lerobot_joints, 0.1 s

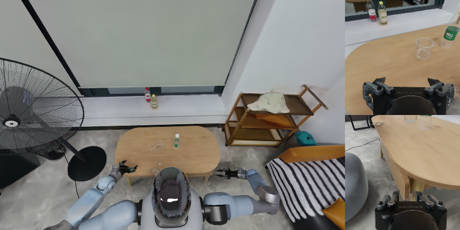R joints -43 19 -32 55 53 40 -62, 326 -432 -30, 28 76 -59, 94 -35 -1, 37. L joints -41 21 103 -130 -65 16 -1, 377 303 160, 70 -32 -64, -42 -91 0, 102. Camera -84 5 1325, 63 -3 -77, -4 -100 1
{"right_j1.pos": -42.7, "right_j2.pos": 19.1, "right_j3.pos": -32.3, "right_j4.pos": 54.8, "right_j5.pos": 52.8, "right_j6.pos": 39.8, "right_j7.pos": -61.6, "right_grip.pos": 35, "left_j1.pos": -40.8, "left_j2.pos": 21.0, "left_j3.pos": 103.0, "left_j4.pos": -129.5, "left_j5.pos": -64.9, "left_j6.pos": 16.0, "left_j7.pos": -0.9, "left_grip.pos": 99}

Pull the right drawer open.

{"right_j1.pos": -42.2, "right_j2.pos": 21.0, "right_j3.pos": -32.3, "right_j4.pos": 52.2, "right_j5.pos": 52.0, "right_j6.pos": 41.0, "right_j7.pos": -62.0, "right_grip.pos": 34, "left_j1.pos": -40.8, "left_j2.pos": 21.0, "left_j3.pos": 103.0, "left_j4.pos": -129.5, "left_j5.pos": -64.9, "left_j6.pos": 16.0, "left_j7.pos": -0.9, "left_grip.pos": 100}
